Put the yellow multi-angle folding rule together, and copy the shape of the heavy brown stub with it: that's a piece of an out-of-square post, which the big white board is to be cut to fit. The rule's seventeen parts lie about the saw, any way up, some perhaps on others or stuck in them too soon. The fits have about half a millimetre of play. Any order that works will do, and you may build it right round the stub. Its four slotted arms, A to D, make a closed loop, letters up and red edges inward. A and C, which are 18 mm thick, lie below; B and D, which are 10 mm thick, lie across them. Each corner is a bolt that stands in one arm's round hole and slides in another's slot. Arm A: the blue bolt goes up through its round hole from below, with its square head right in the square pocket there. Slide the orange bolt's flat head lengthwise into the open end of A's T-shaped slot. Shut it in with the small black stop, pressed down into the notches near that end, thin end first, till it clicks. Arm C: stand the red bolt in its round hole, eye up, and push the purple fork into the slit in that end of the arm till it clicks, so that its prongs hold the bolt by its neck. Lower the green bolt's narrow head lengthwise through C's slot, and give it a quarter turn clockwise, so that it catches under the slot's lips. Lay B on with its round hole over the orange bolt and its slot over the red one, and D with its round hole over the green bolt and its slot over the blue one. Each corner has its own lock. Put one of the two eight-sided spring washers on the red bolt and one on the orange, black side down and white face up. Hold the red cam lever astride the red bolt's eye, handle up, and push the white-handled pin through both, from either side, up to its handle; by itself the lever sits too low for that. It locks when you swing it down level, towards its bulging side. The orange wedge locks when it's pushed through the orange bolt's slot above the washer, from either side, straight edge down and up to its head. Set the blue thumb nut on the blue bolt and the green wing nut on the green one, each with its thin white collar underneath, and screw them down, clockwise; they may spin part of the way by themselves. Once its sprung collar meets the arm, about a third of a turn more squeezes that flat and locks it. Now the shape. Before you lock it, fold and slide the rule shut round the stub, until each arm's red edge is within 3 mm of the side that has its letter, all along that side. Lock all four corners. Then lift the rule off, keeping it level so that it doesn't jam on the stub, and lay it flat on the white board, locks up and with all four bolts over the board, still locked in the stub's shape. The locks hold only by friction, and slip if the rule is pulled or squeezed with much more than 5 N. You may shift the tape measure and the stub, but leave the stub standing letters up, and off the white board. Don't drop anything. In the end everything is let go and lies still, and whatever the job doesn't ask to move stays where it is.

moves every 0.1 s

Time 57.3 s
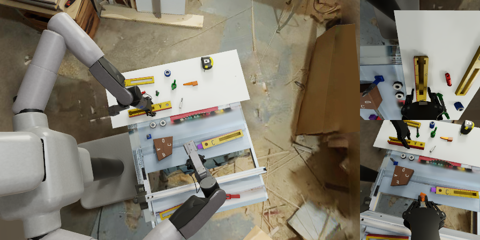C579 R512762259481587546593500538014e466685178 L466782319525597506478499598047e399681365

hold
hold
L500501500499501500460
L500501500499501500460
L499500501500500500465
L499500501500500500465
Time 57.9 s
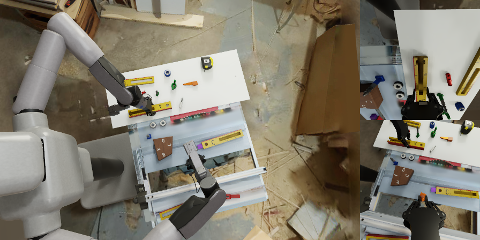C579 R512762259481587546593500538014e466685178 L466782318525597505479500598036e398681365

L499500501500500500465
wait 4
L499497501
L499493501
L501490499
L502489498
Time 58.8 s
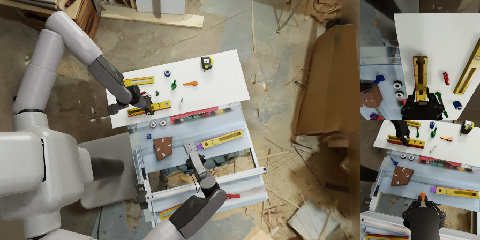C579 R512762259481587546593500538014e466685178 L465781319524597506479500598036e397680365

L505487503500490499490
L507486507500479499490
L508489508500477499490
L508494508501478499490
L506503505501487499490
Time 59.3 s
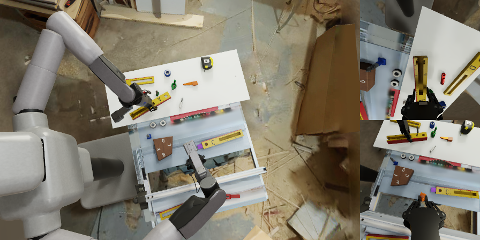C579 R512762259481587546593500538014e466685178 L467777323521597514448499585036e399679365

L504511500
L502508499
L500503499
L502499499
L502499499
L502499499
L502499499
L502499499
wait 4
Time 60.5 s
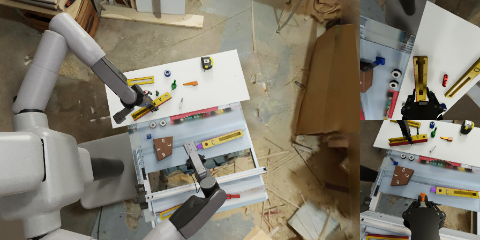C579 R512762259481587546593500538014e466685178 L468779323522597515447499585036e400680364

hold
L500503499
L500506499499501500490
L500507499
L500506501
L499506501
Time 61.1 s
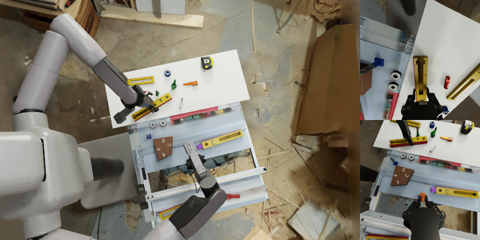C579 R512762259481587546593500538014e466685178 L468782323522597514447500585036e401682364

L500504500
hold
hold
hold
hold
L499500501500500500514
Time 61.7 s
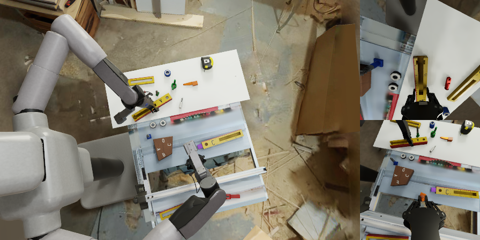C579 R512762259481587546593500538014e466685178 L468782323522597513447500585036e401682364

L499500501500500500512
L499500500500500500511
hold
hold
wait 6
L500497500
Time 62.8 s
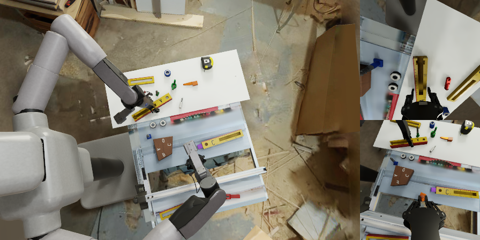C579 R512762259481587546593500538014e466685178 L468782323522597514447500585047e400682364

L499494500
L500490499
L500488499e499489499
L500487498e499487499
L500487498
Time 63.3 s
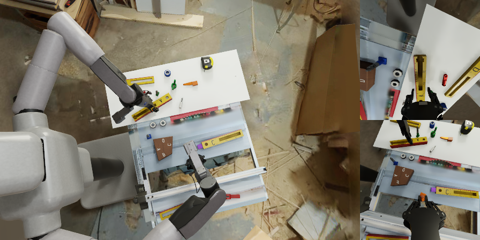C579 R512762259481587546593500538014e466685178 L468777322522597514447500585047e400679364

L500481498495500508500
L501474499489500517500
L510486504493499509500
L509508502
L499513499
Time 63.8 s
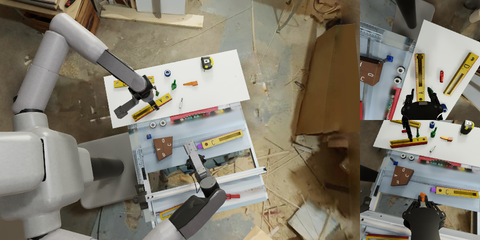C579 R512762259481587546593500538014e466685178 L468773322507600505447500585047e400681364

L499505498
hold
hold
L502505499500501499500
L503509499
L500512499
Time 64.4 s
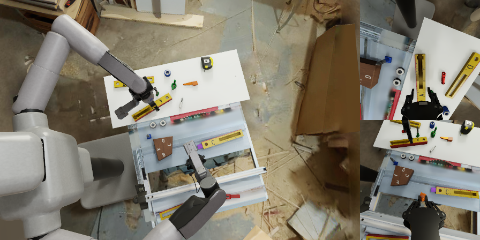C579 R512762259481587546593500538014e466685178 L468776322508600505448500585047e401684364

L500512500
L500511500
L501509500
L501507499
L501507499
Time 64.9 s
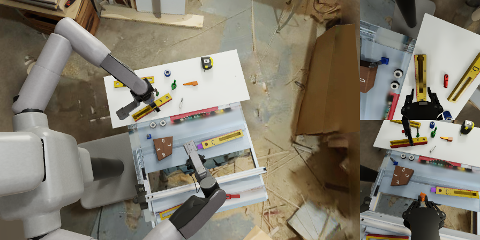C579 R512762259481587546593500538014e466685178 L468780322508600505448500585047e401687364

L501508500
L500507500
L500504500
hold
hold
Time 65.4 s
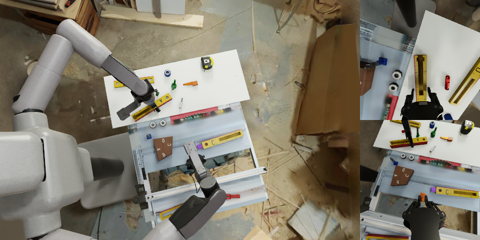C579 R512762259481587546593500538014e466685178 L468783322508600505447500585047e401689364

hold
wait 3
L500500500500500500460
L500500500500500500460
L500500500500500500465
L500500500500500500465
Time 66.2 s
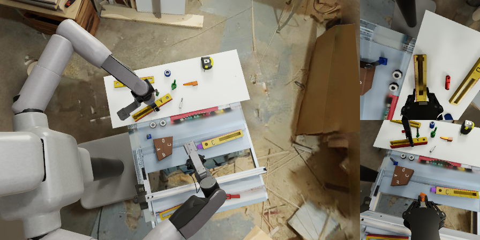C579 R512762259481587546593500538014e466685178 L468783322508600504447500585036e401689364

L500500500500500500465
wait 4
L500496500
L500492500
L500490500
L500489500
L488483495500507500490e492482503
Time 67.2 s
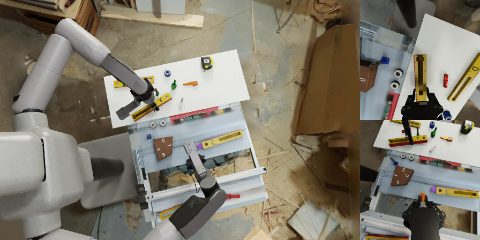C579 R512762259481587546593500538014e466685178 L467779322508600504449500586036e400688365

L476477491500514500490e484477505
L464482488501514500490
L459489487500512500490
L456503485500515500490
L459513486500517500490e482491504
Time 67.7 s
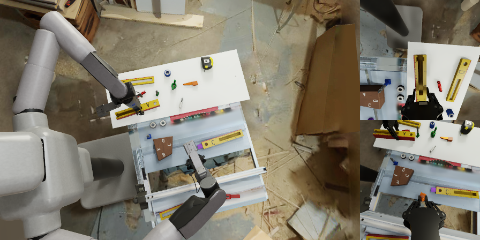C579 R512762259481587546593500538014e466685178 L450775316510600502473500596036e390683368

L473517489499511501490e496489500
L490514499501503501490
L499508501
L499504500
hold
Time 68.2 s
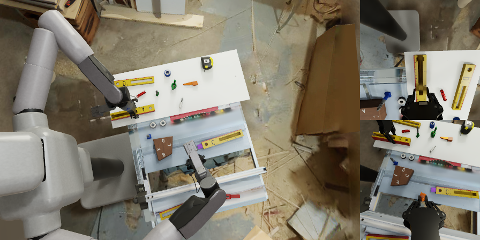C579 R512762259481587546593500538014e466685178 L445780314509600502479500598036e390681368

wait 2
L499503501
L499506501499500500490
L499508501
L498507502
L498506501
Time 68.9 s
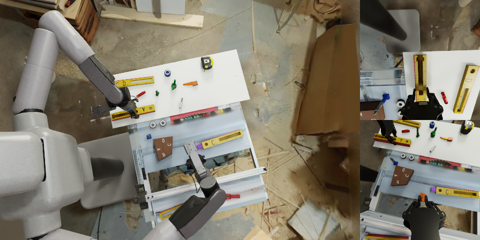C579 R512762259481587546593500538014e466685178 L445782315509600501479501598036e390682368

L499503500e502495499
Le502494499
hold
hold
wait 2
L500500500500499500514
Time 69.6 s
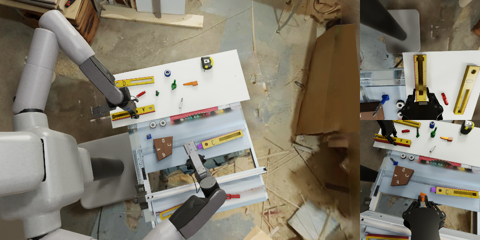C579 R512762259481587546593500538014e466685178 L445783314509600501479501598036e391681367

L500500500500499500512
L500500500500500500511
hold
hold
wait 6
L500497500
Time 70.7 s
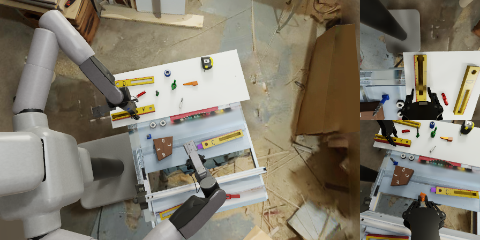C579 R512762259481587546593500538014e466685178 L445783314509600501478501598047e391681367

L500494500
L500490500
L500488499
L501487499
L501487499
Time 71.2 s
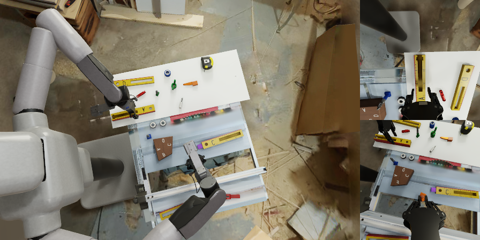C579 R512762259481587546593500538014e466685178 L445778315508600501478500598047e389679368

L492482499498500506500
L483478498497500514500
L476479499497500516500
L467482498497500517500
L465494498496500519500
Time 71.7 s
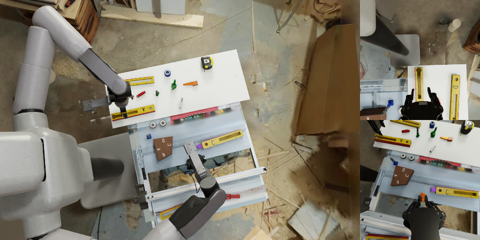C579 R512762259481587546593500538014e466685178 L430769313480598495479500598047e390675367

L469504500496500520500e518488492
L481513501498500512500e517492493
L494517502500500503500
L497511500
L498504500
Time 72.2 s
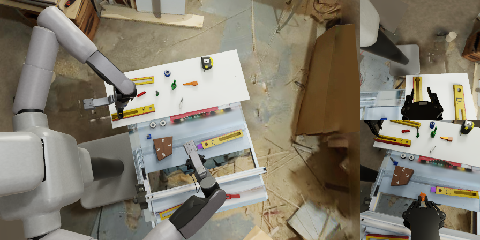C579 R512762259481587546593500538014e466685178 L424774313467594493479500598047e394674365

hold
hold
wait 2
L499502499500499501470
L499504499500499501470
L499505499500500500480
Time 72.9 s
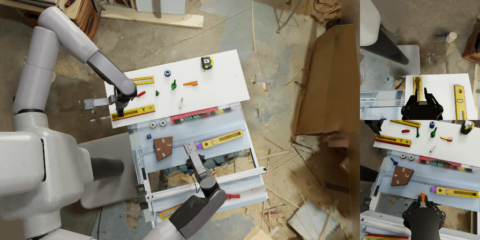C579 R512762259481587546593500538014e466685178 L424775313466594492478500598020e395674365

L499506499501500500495
L498508499
L498509499
L498509499
L498508500
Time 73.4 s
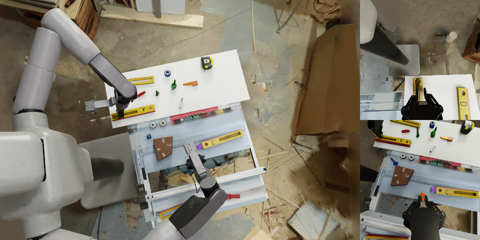C579 R512762259481587546593500538014e466685178 L423779312466594493478500598018e396676365

L498505500
L498505500
L499506500
L499506500
L499504500
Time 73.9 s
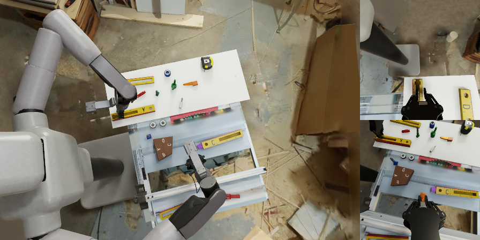C579 R512762259481587546593500538014e466685178 L422782312466594493478500598018e397677365

hold
hold
hold
hold
L500500500500500500483
L500500500500500500483
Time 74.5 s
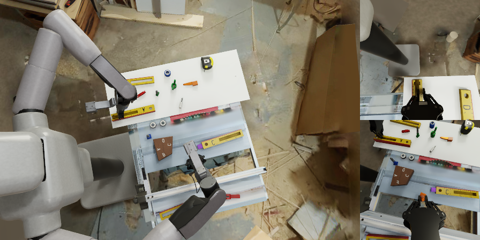C579 R512762259481587546593500538014e466685178 L422782312466594493478499598011e397677365

L500500500500500500490
L500500500500500500490
L500500500500500500490
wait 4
L500496500
L500492500
L500490500
L500490500
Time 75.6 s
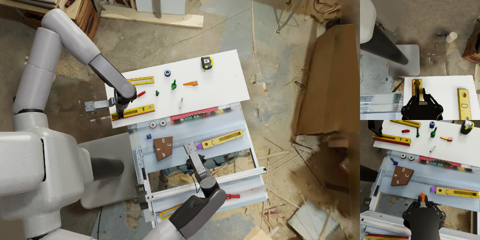C579 R512762259481587546593500538014e466685178 L422779312466594493478499597011e394676365

L501478504498489498490
L503466509496477496490
L507461510494471494490
L509461506493471494490e436513507
L511461502491470493490e439518502
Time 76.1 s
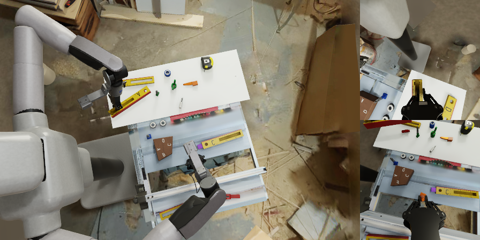C579 R512762259481587546593500538014e466685178 L424763315478594472440509579011e371677370

L514460501489470492490
L517461496485470493490
L521455492482465493490e463437478
L525451489477459494490e461434474
L528450494476455495490e457447472
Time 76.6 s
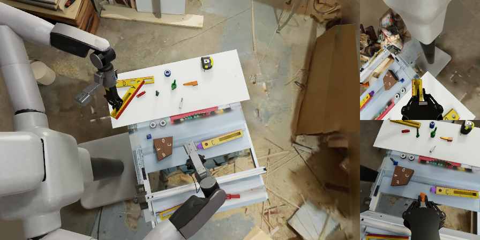C579 R512762259481587546593500538014e466685178 L430747309502583444413529539011e356669366

L529457492476458499490e465474480
L524469487479470502490
L524477472478478505490
L525480467477480508490
L528486454476485512490e515546520
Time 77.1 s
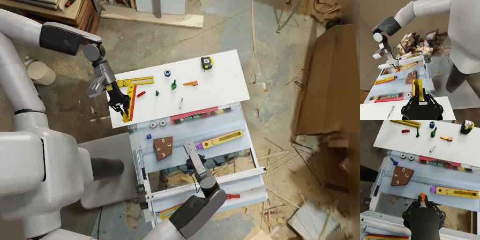C579 R512762259481587546593500538014e466685178 L445733298531557424405521478011e351669363

L531490446476489515490e525574525
L533494438481495515490
L532501437488500516490
L531506435495504513490e577614480
L529510434502508511490
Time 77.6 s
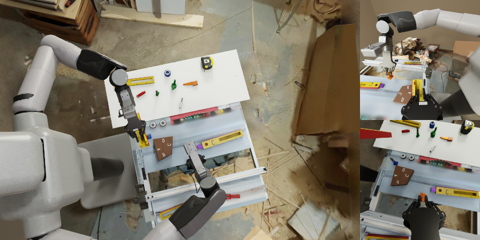C579 R512762259481587546593500538014e466685178 L460738270520552417406488470011e376716364

L523519440512509508490
L520526447520509505490
L513526458521508502490
L509525467521506501490
L506526476522504500490
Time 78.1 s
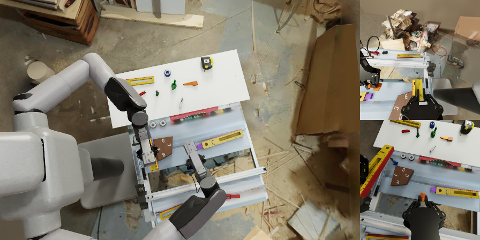C579 R512762259481587546593500538014e466685178 L467754250507580440404489475011e411720349

L504526479521503499490
L502527482521502498490
L504529491525501497490
L505522497516501497490e531449478
L505515501506501497490
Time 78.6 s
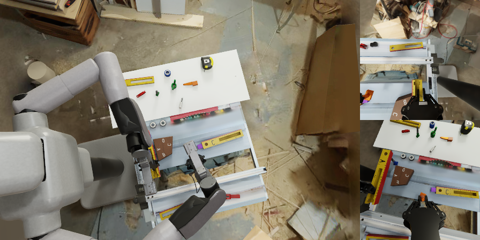C579 R512762259481587546593500538014e466685178 L468767243508594467403499475011e431698339

L503508503
L500503499e502496499
Le502495499
L501498499
L501498498
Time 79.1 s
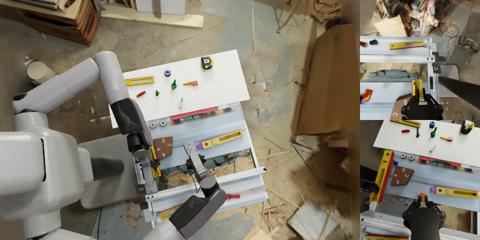C579 R512762259481587546593500538014e466685178 L468769243508594467403500474011e431697338

L500498498
L500498499
L500498499
L500498499
L500499499
L500499498
L500499498
hold
L500502498
L500504498500501501490
L500507498e504487497
L500507499e504483497
L502508501
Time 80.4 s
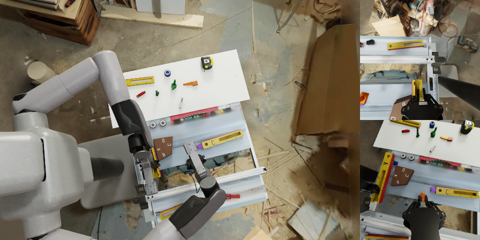C579 R512762259481587546593500538014e466685178 L468771243507594467403499475011e432693337

L501510501
L501511500
L500512500e503490497
L500511500e503486496
L502508502
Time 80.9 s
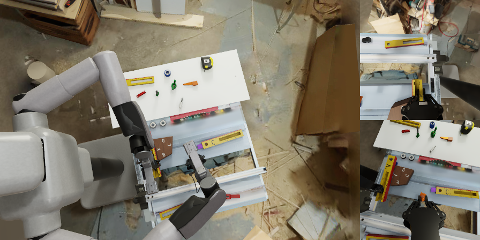C579 R512762259481587546593500538014e466685178 L468776243507594467403499475011e433691336

L501506501
L500507500
L500508500e502494497
L500508499e503492496
L501504501
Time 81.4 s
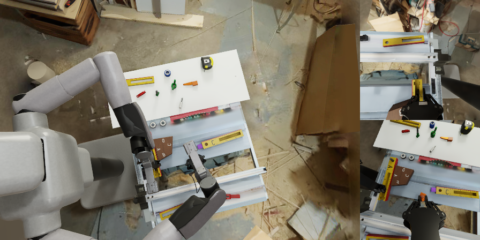C579 R512762259481587546593500538014e466685178 L468780243507594467403499475011e434690335

hold
hold
hold
L501502500
L501505500499500500490
L501505500
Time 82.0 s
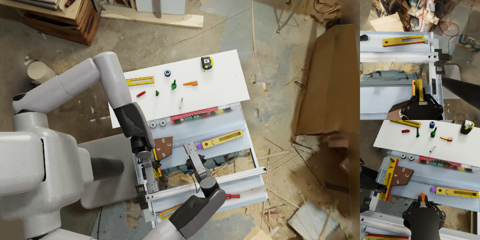C579 R512762259481587546593500538014e466685178 L468781243507594467403499475011e434690334

L501507501
L501507501
L501506501
L500503500
Le501495499
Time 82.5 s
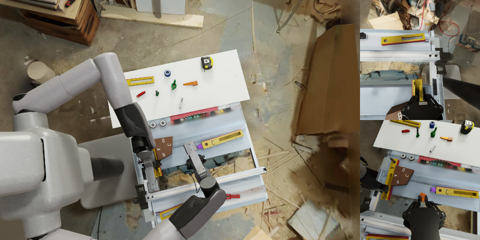C579 R512762259481587546593500538014e466685178 L468783243507594466403498475011e434691334

Le501495499
hold
hold
hold
L501500500500500500514
L501500500499500500507
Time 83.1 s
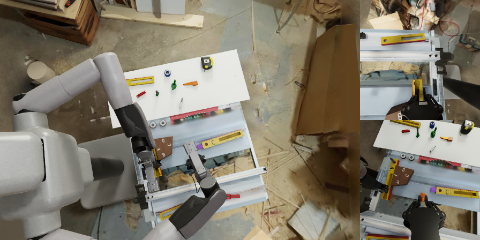C579 R512762259481587546593500538014e465685177 L468783243507594466403499475015e434690334

hold
hold
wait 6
R500484492512507500490 L499497501
R500468483524515500490 L499494501
R500472460529518500490 L500490501
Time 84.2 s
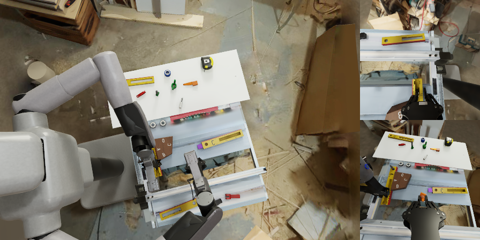C579 R513754255489574566597492525014e460687162 L468782243507594466403498475018e434689335

R496484448529518501490 L501487501
R494499438527518502490 L501486502
R495506436527518502490 L500486502
R495515439527519502490e453525460 L498473512496500498500
R495521444526519502490e462524474 L496459522491500496500
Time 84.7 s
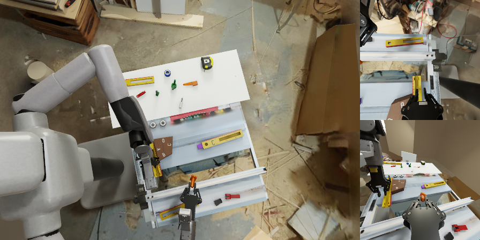C579 R512751227516530594598487487014e437697134 L467773247508592462403498476018e429685341

R495524461524517503490 L496459537489499496500
R496526474522515503490 L493465544490499496500
R495518489512508502490 L491475551491499497500
R495515497502502502490 L489480553491499497500
R499502501 L490488556491498497500e432511534
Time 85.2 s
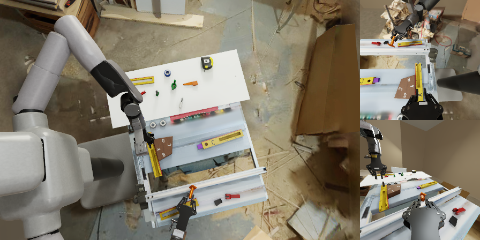C579 R511758218532507595595494469014e432704131 L463759270513583446403500477018e403681363

L490493555490498497500e432517526
L492511545487498497500
L494528537485498496500
L495532519491498499500
L499525504498498501500
